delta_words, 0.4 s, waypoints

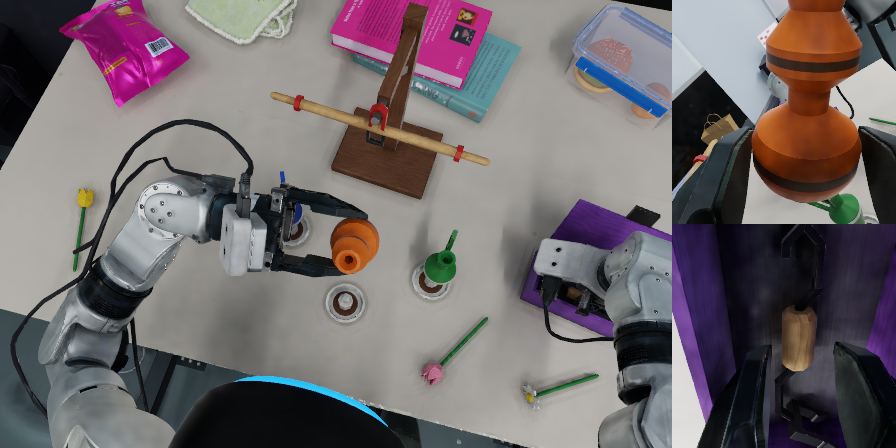R 345 664 160, 8 100 5, 44 -8 89, 25. L 15 431 154, 98 -1 -21, -17 58 -80, 46. Camera 693, 0 93 37, 100 0 0

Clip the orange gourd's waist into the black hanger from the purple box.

R left 1 down 11 near 2 tipnear 1 ccw 1 close 3 L right 0 tipaway 0 close 14
